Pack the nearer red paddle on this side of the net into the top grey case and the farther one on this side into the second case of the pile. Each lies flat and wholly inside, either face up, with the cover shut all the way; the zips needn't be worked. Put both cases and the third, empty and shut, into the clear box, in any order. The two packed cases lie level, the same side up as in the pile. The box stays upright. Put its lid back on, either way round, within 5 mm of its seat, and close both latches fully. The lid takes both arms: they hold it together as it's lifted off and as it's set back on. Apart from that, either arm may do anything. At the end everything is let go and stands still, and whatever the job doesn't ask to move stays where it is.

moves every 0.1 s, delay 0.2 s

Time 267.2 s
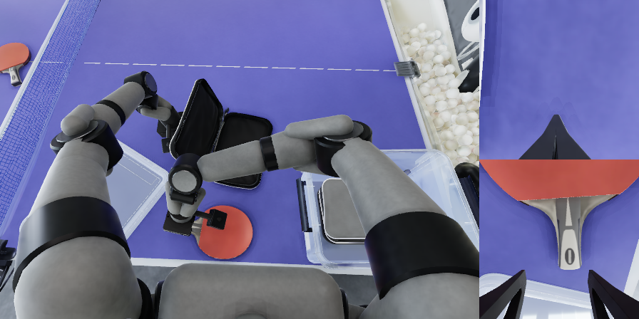C565 R460677285480598504483501402054e543594297 L455688355523597494403523495000e438593297

R494503497500495500500e494508499
R496502498499497500500e497507499
R498501498
hold
hold
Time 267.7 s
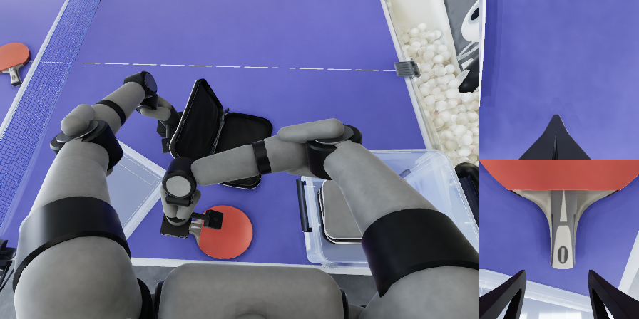C565 R458678284480598503488501401054e540596297 L455688355523597494403523495000e438593297

hold
hold
hold
hold
hold
R503514497
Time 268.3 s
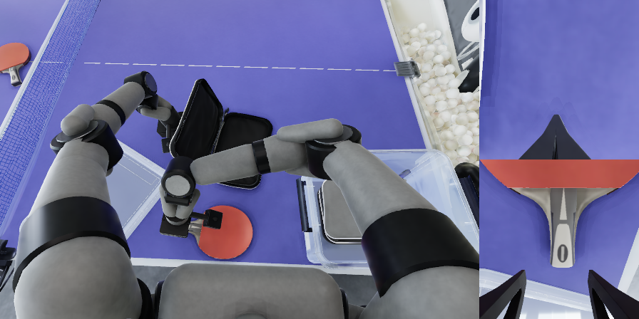C565 R457678284480598503488500401054e540597297 L455688355523597494403523495000e438593297

R505529494
R507534491
R502526494
R497520498
R496514499
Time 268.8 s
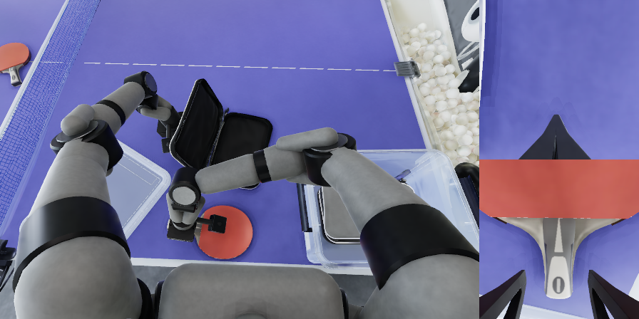C565 R460688283481598503488501401054e540602296 L455688355523597494403523495000e438593297

R498510497
R497504498500500501460
R499502498500500501460
R499500499500500501460
R500500499500500501472
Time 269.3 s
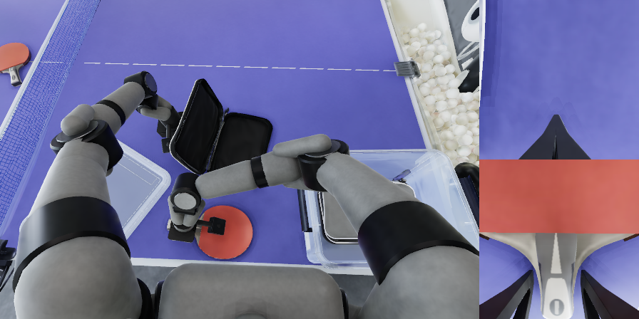C565 R459693282480598503488501401035e539605295 L455688355523597494403523495000e438593297

R500500499500500500471
R499500500500500500471
R499482499
R499464499
R499453502
R502454503
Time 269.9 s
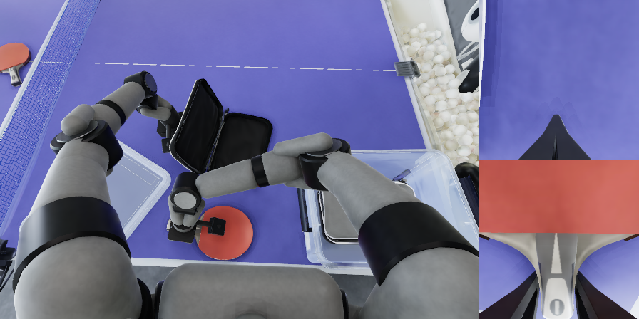C565 R458689282480598502488499401030e540603295 L455688355523597494403523495000e438593297

R505474503
R503491504
R503500502
R503501501
R503501501
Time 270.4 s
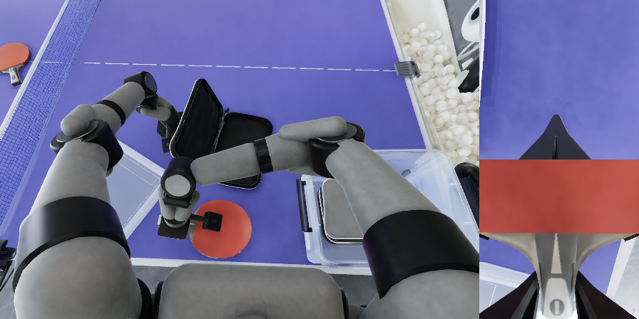C565 R457675282478598502488500401030e541595297 L455688355523597494403523495000e438593297

R503501502
R502500501
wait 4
R511500511500507500490
R521500522500515500490
R518500522501514501490
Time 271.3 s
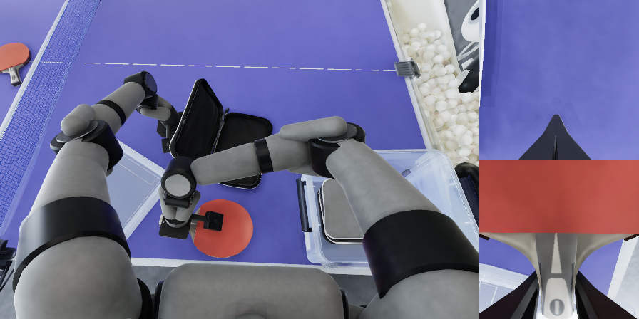C565 R459675282480598503488500401030e542595297 L455688355523597494403523495000e438593297

R516499522501513501490
R517497522500516501490
R515497521500513501490
R519499523501513500490
R519498523500516501490
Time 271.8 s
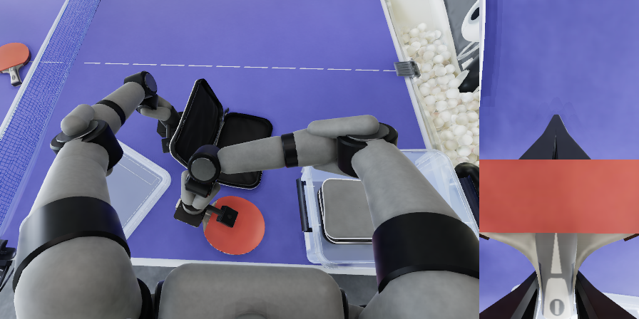C565 R471676294483598508462501408030e554593296 L455688355523597494403523495000e438593297

R515497520501513501490
R518499523501513501490
R518497524500516501490
R515498521500513501490
R518499523501513500490
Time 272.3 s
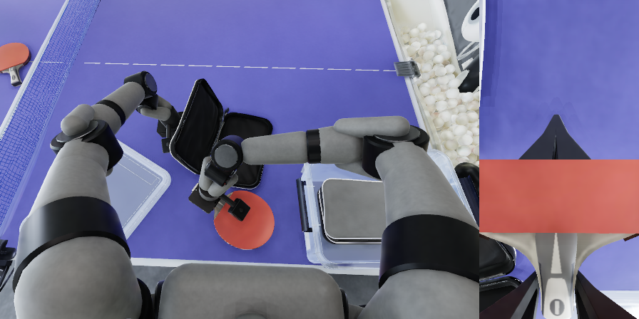C565 R479676302484598511444500417030e563591294 L455688355523597494403523495000e438593297

R519498525501517501490
R516498522501514501490
R518498521501513500490
R519497524500516501490
R516497523501513501490
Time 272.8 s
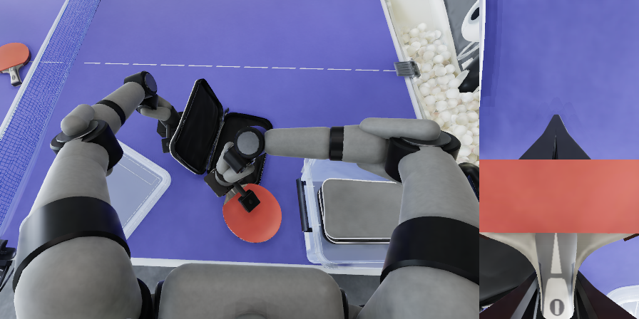C565 R489676312487598515426501433030e571589291 L455688355523597494403523495000e438593297

R519499523501513500490
R521499526501517500490
R517498523501514500490
R519501524501514500490
R518500526500517501490
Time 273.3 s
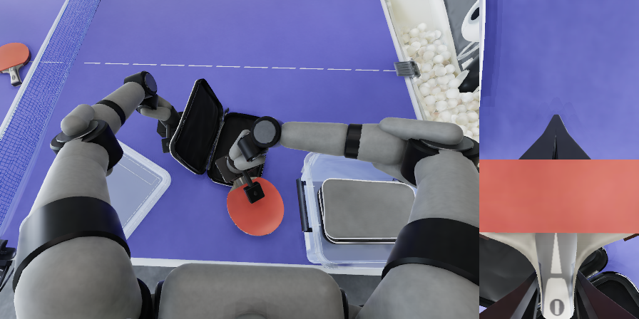C565 R498675321491598518412500453030e576587289 L455688355523597494403523495000e438593297

R513499522501513501490
R515502522501513500490
R514503525501517500490
R513503532501521500490
R512504531500520500490
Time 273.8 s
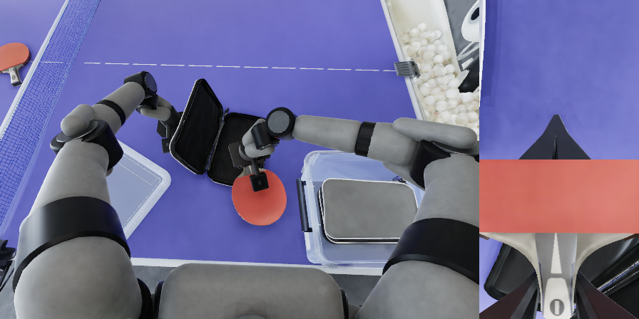C565 R506676333495598520402500478030e579588287 L455688355523597494403523495000e438593297

R507505530500519501490e496515503
R501507528501519501490e493517504
R499509527500519501490
R498509527500519501490
R497503518501512501490
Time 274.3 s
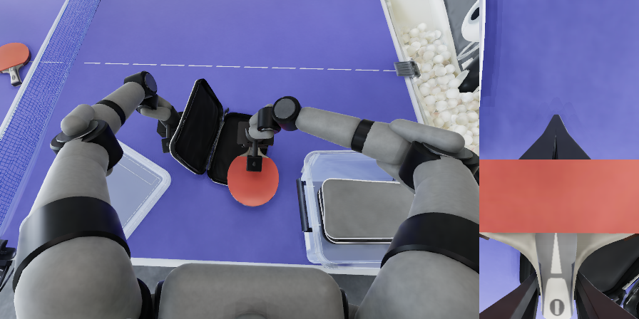C565 R512678346502598521400500509030e577592288 L455688355523597494403523495000e438593297

R496502515501510501490
R497504516500511500490
R497504520500512501490
R497502511500507501490
R497501509500506501490
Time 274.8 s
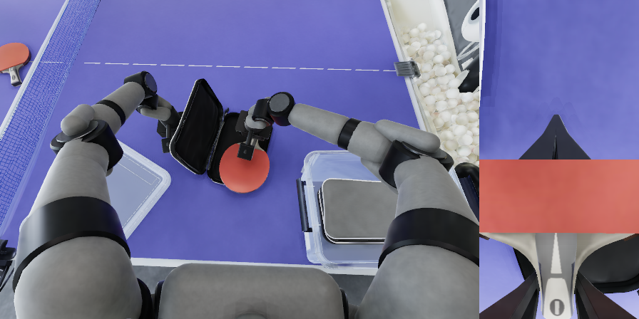C565 R512681356507598520405500531030e572597291 L455688355523597494403523495000e438593297

R498502510501506500490
R498501511501507500490
R498501509501506500490
R499500509501505501490
R499500510501505501490
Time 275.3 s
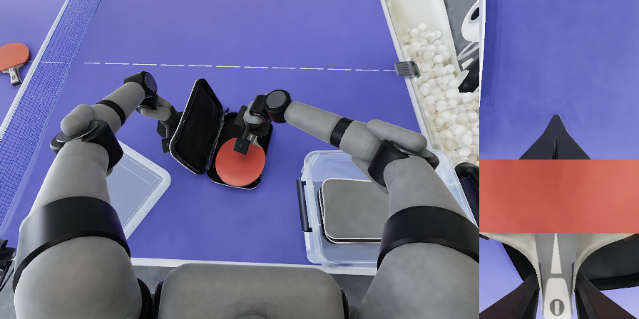C565 R512683360509598518409500541030e569599292 L455688355523597494403523495000e438593297

R499500510501505500490
R498500507501504500490
R497499504
R499498504
R500498504
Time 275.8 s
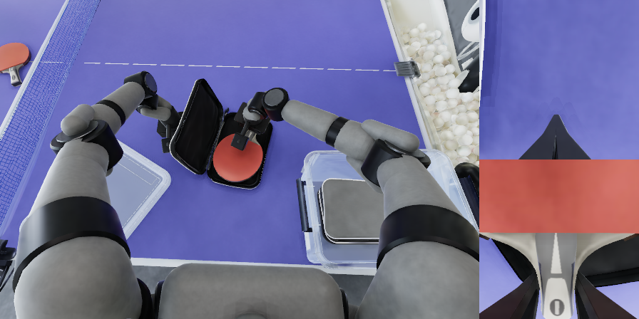C565 R512684362509598518411500546030e567600293 L455688355523597494403523495000e438593297

R499498503
R499499502
hold
hold
hold
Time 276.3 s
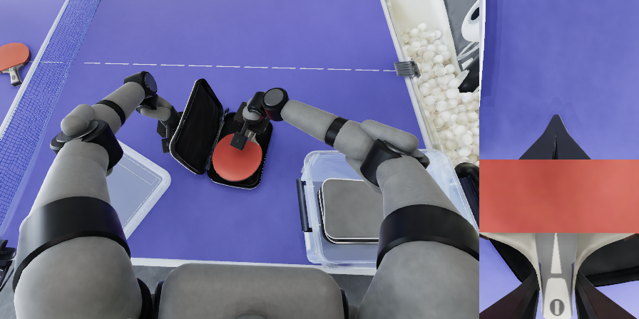C565 R512683363509598518412500547030e567601293 L455688355523597494403523495000e438593297

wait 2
R500509503
R500519506
R498521503
R495518498
R495511498
R495507499
R498504499500499501514
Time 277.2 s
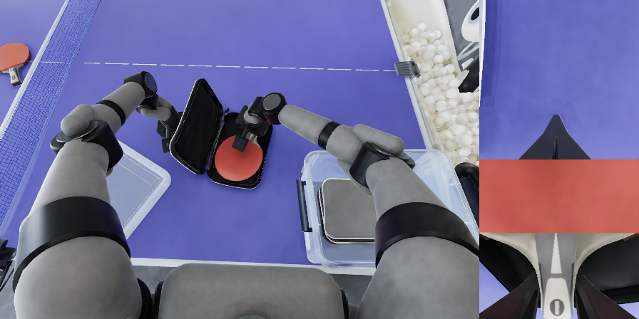C565 R513691364511598518413501549030e563604294 L455688355523597494403523495000e438593297

R498502499500499501513
R498501500500499501513
R498501500
hold
R499501498
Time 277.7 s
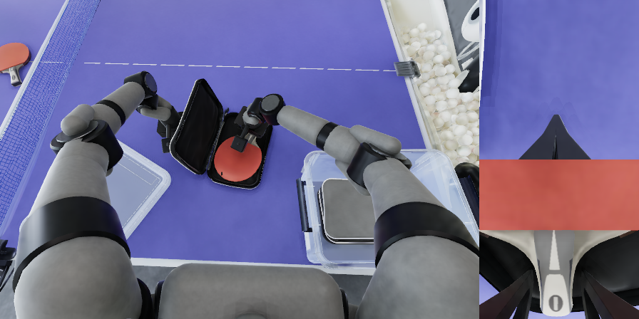C565 R513692365510598518413500549042e563605294 L455688355523597494403523495000e438593297

hold
R500483496499498500500
R500464493
R504456485497496500500
R507460478496495501500
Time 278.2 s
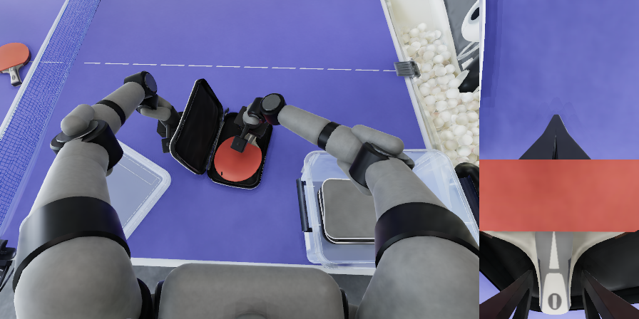C565 R512689363509598518412499547042e565603293 L455688355523597494403523495000e438593297

R513470467494493500500
R513474459492491500500
R511474458492490501506
R511472460493490501506
R511473459493490501506
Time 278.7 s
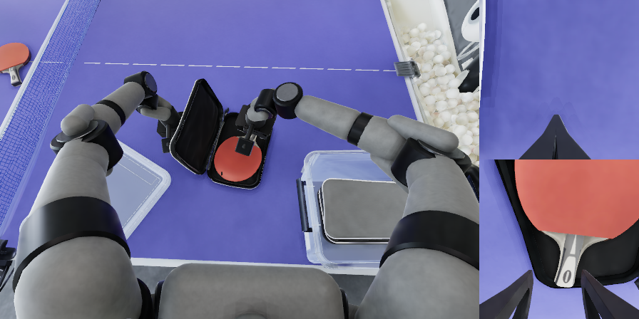C565 R512670347502600509406499533044e578591288 L455688355523597494403523495000e438593297

R511473458492490501500
R509483475495495500500
R507494493
R503501499
R502501498
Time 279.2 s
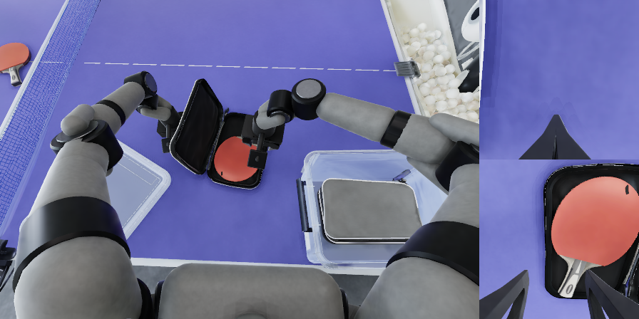C565 R515660333498600501402498520049e586583283 L455688355523597494403523495000e438593297

R503501498
R503501498
R501501498
hold
hold
hold
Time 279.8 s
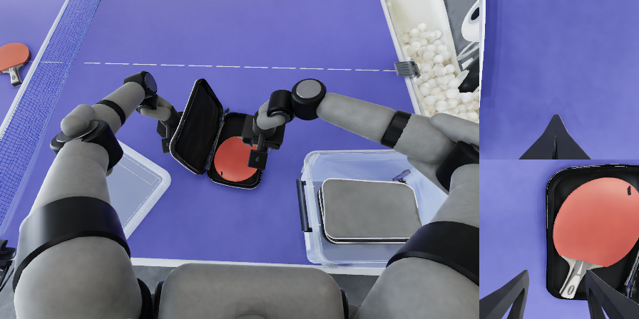C565 R515660332499600500402499520049e586583283 L455688355523597494403523495000e438593297

R504512508500500500490
R508524516500500500490
R509532521500500500495
R502520514
R500519514501500502490
R503523518501500502490
R507529523501501501494
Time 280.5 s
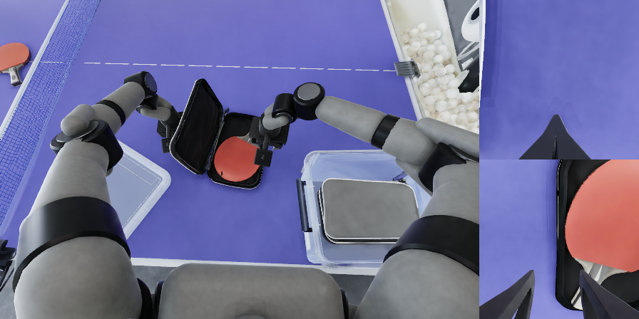C565 R520671339501600499402501521035e583590285 L455688355523597494403523495000e438593297

R503521513
R499520511501499501493
R500525515501499502493
R502524515
R501526506
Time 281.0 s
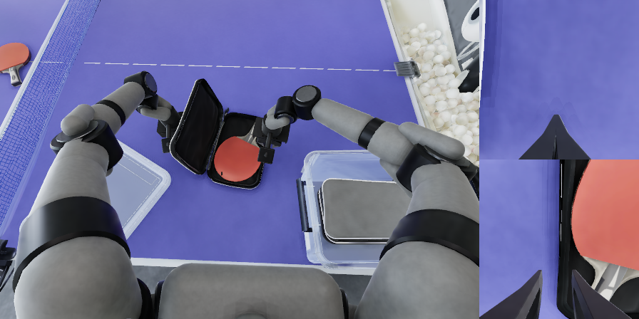C565 R524684348501600500403501522021e578597288 L455688355523597494403523495000e438593296

R497526505
R495516503501499502480 L514500498
R495506500500499501480 L528500497
R498499502501499501492 L535500497
R499499502 L536497500
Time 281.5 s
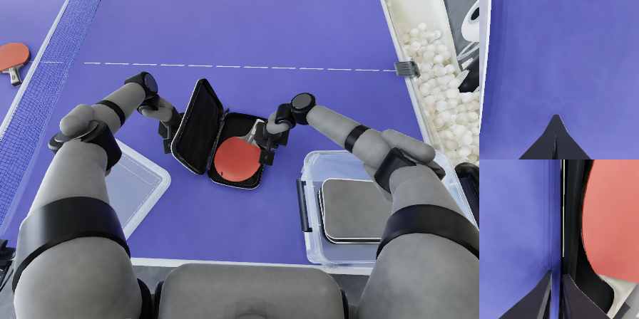C565 R524694349500600499403500523002e574603289 L459689353523597492403523494000e438592296

R499499502 L535497499
R499499502 L535499498
R499499502 L508493502
L481487506
L475487506
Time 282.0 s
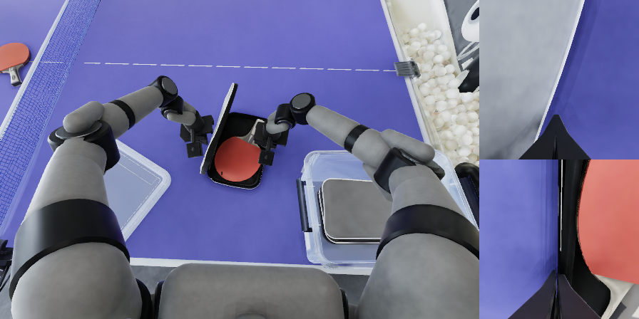C565 R525694349500600500403500522002e573603290 L473689351523597493403523494000e438591296

L468487508
L472487506
L474487507
L483491505
L487493503e495499498
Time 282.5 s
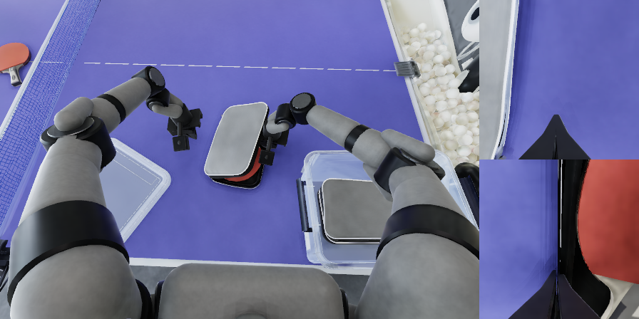C565 R525694350500600500403500522001e574603290 L463683354523597493403523495000e437589296

L487493502e495500498
L484494502
L488497500
L491497501
L492498500
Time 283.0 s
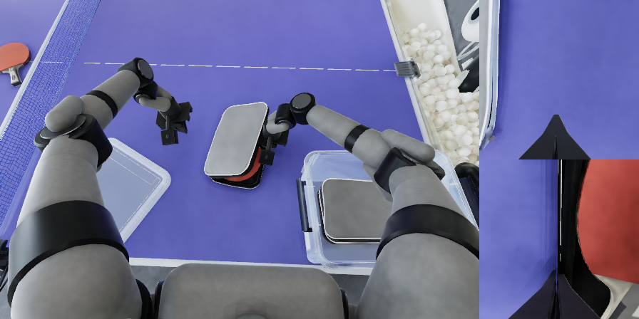C565 R525694350500600500403500522001e574603290 L456679357523597494403523495000e436588296

L493498500
L493498500
L493497500
L495498500
L497499500
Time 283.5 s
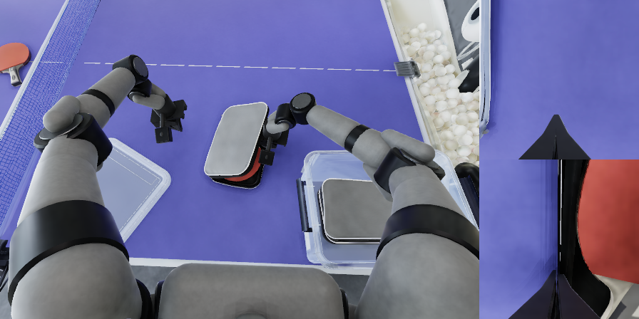C565 R525694350500600500403500522001e574603290 L452678358523597494403523495000e436588296

hold
hold
hold
R500484500499502500500
R501469499499504500500
R503452501501507499500
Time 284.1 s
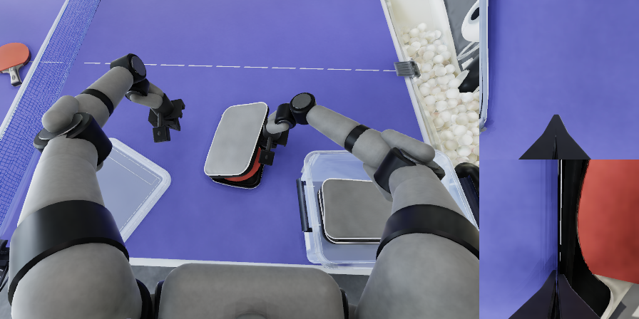C565 R524693349499600500403499523001e574602289 L451677358523597494403523495000e436588296

R505445501501511498500
R506442498500513498500
R507440498500514499500
R508441496500515499500
R510443495500515498500
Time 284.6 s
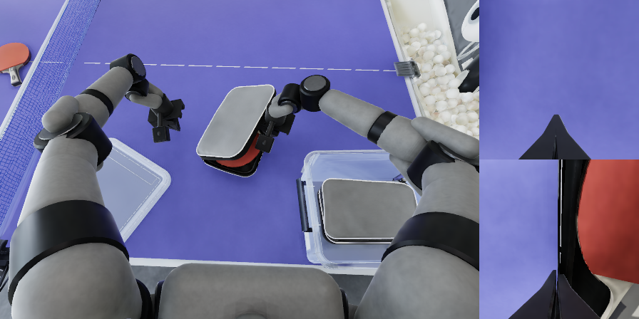C565 R524670348499600500408499539001e582590286 L451677358523597494403523495000e436588296

R514450490500514498500
R517456486500514499500
R525465480500515499500
R530472476500515498500
R531482474499513498500
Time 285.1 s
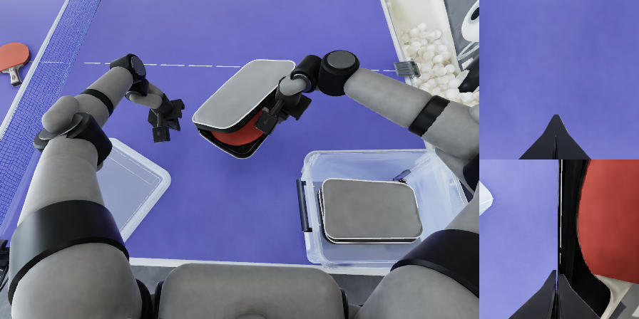C565 R529645344498600501421498561001e590574278 L451677358523597494403523495000e436588296

R530489474499511499500
R526492477500510500500
R526495477500509500500
R527497476501509500500
R529499474500509500500
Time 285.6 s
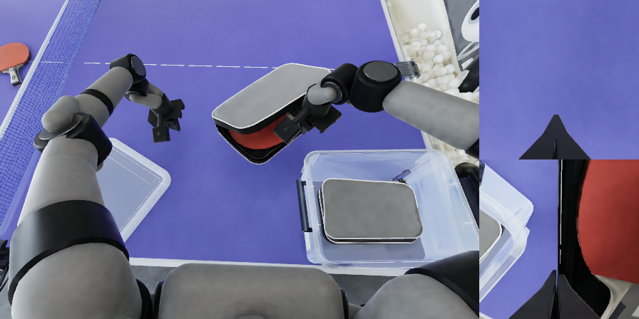C565 R542638331500600500434500575001e598564262 L451677358523597494403523495000e436588296

R520498482500507500500
R519497483500507500500
R521498478501508500500
R528499473500509500500
R522499483500507500500
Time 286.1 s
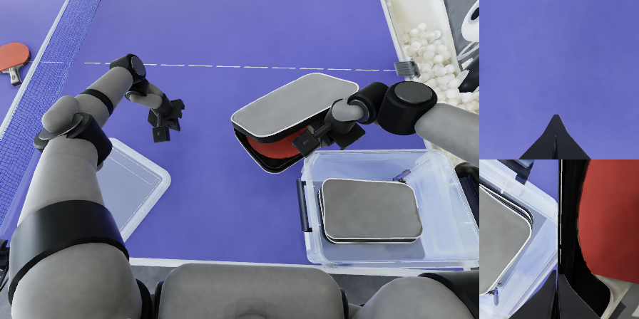C565 R553638319500600500445500583001e602558247 L451677358523597494403523495000e436588296

R519497484500507500500
R519499477500507501500
R526500471500509500500
R520499482500506500500
R518497483501505500500
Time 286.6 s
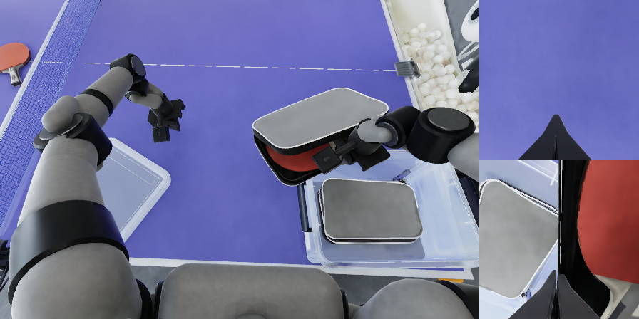C565 R564638309500600499456500590001e602554234 L451677358523597494403523495000e436588296

R521498479501506500500
R529499473500509500500
R520499483500507500500
R518498483501506500500
R520499478501506500500
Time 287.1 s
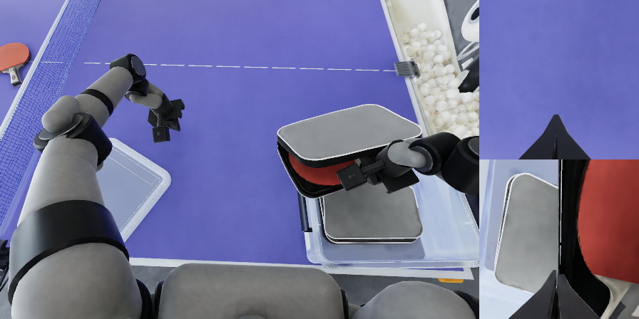C565 R576638297500600499469501595001e598551217 L451677358523597494403523495000e436588296

R528500472500509500500
R520499483501506499500e492507473
R519499484501506499500e492510473
R523495483501506499500
R528494480502508499500
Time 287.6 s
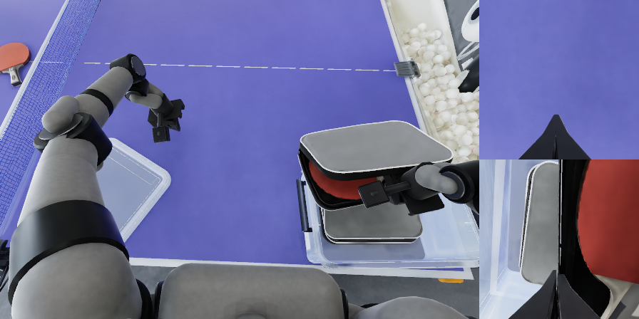C565 R584639287499600499478501598001e593550205 L451677358523597494403523495000e436588296

R522500479499507499500
R517501482498505500500
R514499486499504500500
R515500485500505500500
R512500486499504500500
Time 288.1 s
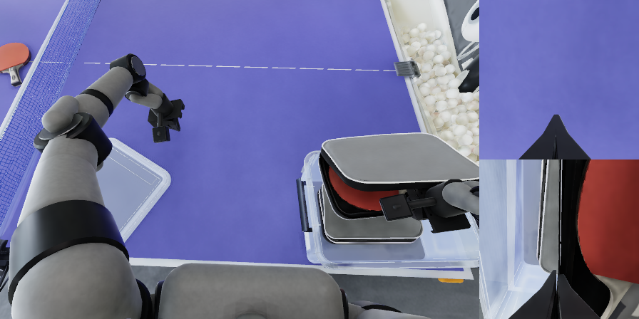C565 R593638279499600501489499599001e589553195 L451677358523597494403523495000e436588296

R509500489
R508500491499502500500
R507500492e497507491
R507501492499502499500e497507492
R506500494
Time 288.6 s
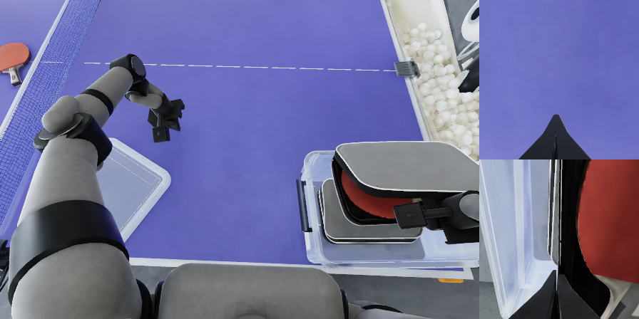C565 R597638275499600501493499600001e586553191 L451677358523597494403523495000e436588296

R506499495500501500500
R505499494
R504499496
R501499498
hold
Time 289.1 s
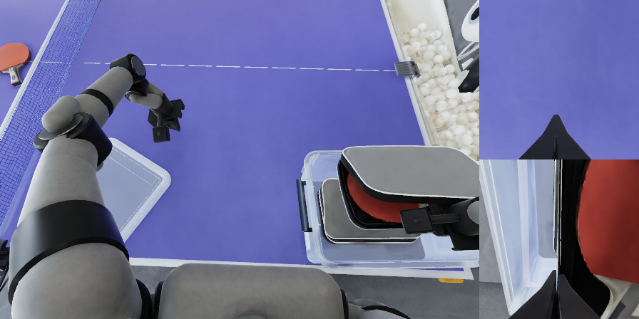C565 R600638272499600501495499600001e585555189 L451677358523597494403523495000e436588296

hold
R501515499
R501530499
R499540499
R499524500
R500523502
